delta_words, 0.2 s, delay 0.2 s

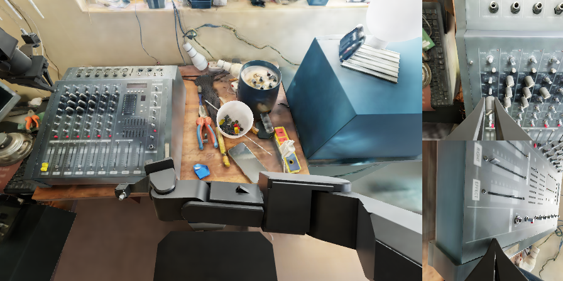R -148 497 209, -36 59 72, -9 -79 61, 0. L -483 406 419, 0 98 18, 100 0 1, 11. Base. Camera 611, 0 87 50, 100 0 0

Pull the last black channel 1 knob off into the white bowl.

R right 4 down 10 near 4 tipnear 1 tipright 1 L up 2 tipaway 0 close 11 B500500500
